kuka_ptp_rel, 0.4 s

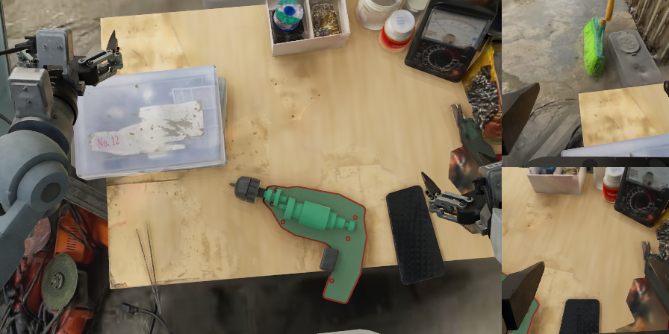R joints -122 62 65 138 35 -37 -16, 300 -318 201, 71 18 -68, 23 -97 -2, 92. L joints 51 -37 -1 -121 -73 34 -41, 551 216 248, 83 -12 -55, -14 -99 0, 101. Camera 139 2 1168, 19 -2 -98, -10 -99 0

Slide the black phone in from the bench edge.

R: PTP_REL {A1 28.39, A2 -38.92, A3 -37.67, A4 -5.81, A5 60.17, A6 -1.77, A7 59.85}
R: GRIP(91.7)
